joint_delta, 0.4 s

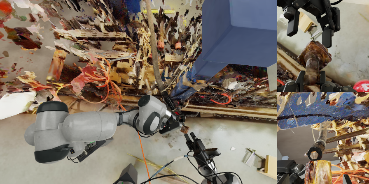R joints 0 21 -25 -125 86 77 -46, 543 -176 1152, 22 98 -1, -18 3 -98, 76. L joints -8 -1 -23 -130 -66 158 139, 542 -105 1166, 35 -62 -70, -80 19 -57, 25. Camera 297 -1 2101, 18 22 -96, 78 -62 0

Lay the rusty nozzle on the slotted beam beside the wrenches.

R451529483537458442494499 L511401511460547442432476
